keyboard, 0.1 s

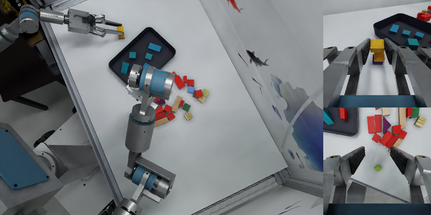R -65 928 171, 0 100 0, 82 0 -58, 55. L -195 1025 528, 86 50 7, 9 0 -100, 28. Camera 1096, 0 99 16, 100 0 0

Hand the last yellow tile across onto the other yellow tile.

R> a3 f11 s7 q3 L> x28
